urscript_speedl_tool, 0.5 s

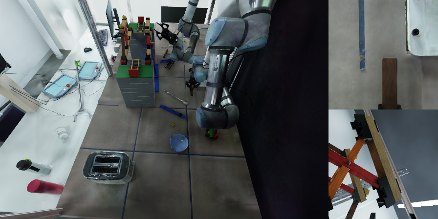R -61 567 1223, -77 -62 -14, 54 -76 36, 48. L 263 963 898, 0 100 0, 100 1 -6, 20. Camera 1019, 1 82 57, 100 -1 0

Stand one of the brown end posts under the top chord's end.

speedl(in_tool([0.000, 0.000, 0.000, 0.00, 0.00, 0.00]), a=5) # right
rq_move(116) # right
speedl(in_tool([0.001, 0.001, -0.021, 0.00, 0.00, 0.00]), a=5) # left
rq_move(255) # left
